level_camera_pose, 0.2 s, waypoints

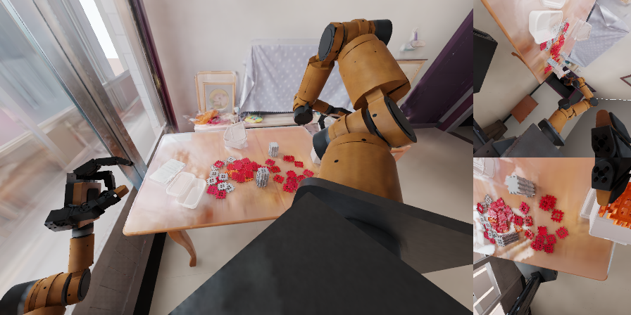R 538 488 727, -21 97 -15, -81 -8 58, 52, tips -93 -72 150, -112 -134 150, -80 -142 149, -38 -91 42, -19 -109 35. L -334 357 302, 97 -2 26, -26 -10 96, 69, tips -93 70 152, -117 143 154, -92 160 151, -37 91 42, -18 109 35. Base. Head -38 42. Camera 686, 0 66 75, 100 0 0
R635622432479597485419492558052t500500500i500500500m500500500r500500500l500500500 L417589326597498526474490596069t500500500i500500500m500500500r500500500l500500500 B500500500 E500500

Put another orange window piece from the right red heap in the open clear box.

R635623432479597485419492558051i500500499r500500501l500500501 L417589326597498526474490596068
